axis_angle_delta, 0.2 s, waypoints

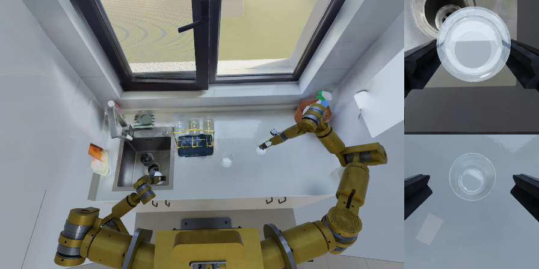R 479 -356 122, 24 13 -96, 50 -87 1, 86. L 369 311 -130, 33 0 -94, -2 -100 -1, 66. Camera 8 2 1189, 45 1 -89, -3 -100 -2

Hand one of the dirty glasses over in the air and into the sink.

right position: 0.0 0.0 0.0; gripper: 8.8
left position: 0.1 0.4 -1.3; rotation: 0.99 -0.10 -0.05 0.9; gripper: 2.6
